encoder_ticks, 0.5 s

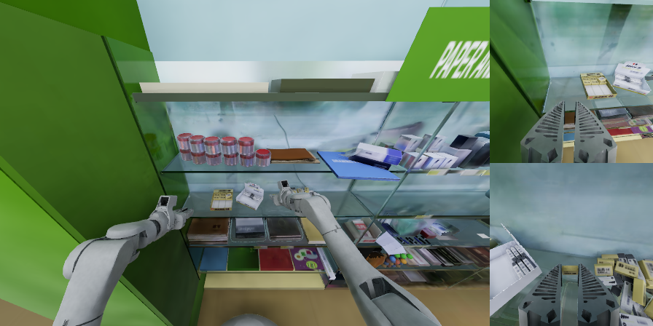R joints -40 -14 -13 -101 21 -56 -10, 705 -163 22, 78 12 -62, 17 -99 2, 40. L joints 71 11 -16 -144 -9 70 -15, 527 300 98, 80 -8 -59, -10 -99 0, 25. Base. Camera 59 25 638, 87 0 -50, -1 -100 0
1598,1893,1902,901,2287,1416,1939,40,2861,2177,1861,410,1951,2841,1872,25,0,0,2048

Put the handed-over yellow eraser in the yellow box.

1600,1895,1901,902,2287,1416,1939,28,2861,2177,1861,410,1951,2841,1872,25,0,0,2048
